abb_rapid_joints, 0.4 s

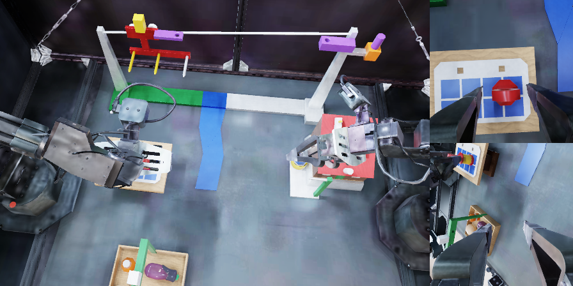R joints -12 -33 41 7 31 60, 53 -121 241, 9 76 -64, 28 -64 -71, 32. L joints -8 -10 34 33 75 -110, 70 195 149, 54 1 -84, -1 -100 -2, 45. Camera -230 25 838, 44 2 -90, 9 -100 2
T_ROB_R: MoveAbsJ [-12.1,-32.6,41.5,7.1,30.7,60.5], vmax, fine, tool0;
T_ROB_R: g_MoveTo 31.7;
T_ROB_L: MoveAbsJ [-8.5,-10.1,34.0,32.8,75.2,-109.5], vmax, fine, tool0;
T_ROB_L: g_MoveTo 45.3;

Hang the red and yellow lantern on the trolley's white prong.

T_ROB_L: MoveAbsJ [-8.4,-10.0,34.2,32.8,74.9,-109.6], vmax, fine, tool0;
T_ROB_L: g_MoveTo 38.6;
